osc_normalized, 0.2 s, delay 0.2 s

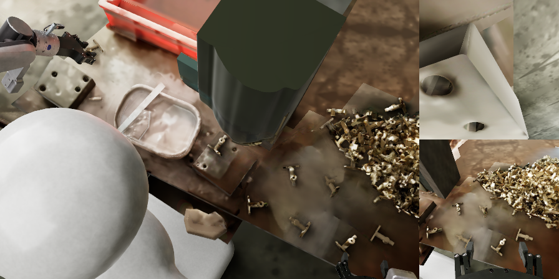R 246 -437 211, 74 30 -61, 36 -93 -2, 69. L 369 381 21, 47 -17 -87, 34 94 1, 29. Camera 84 -183 1167, 21 14 -97, 54 -84 0

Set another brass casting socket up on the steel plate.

[0.000, 0.000, 0.000, 0.000, 0.000, 0.000, -1.00, 0.002, 0.001, -0.002, 0.002, 0.007, -0.002, 1.00]
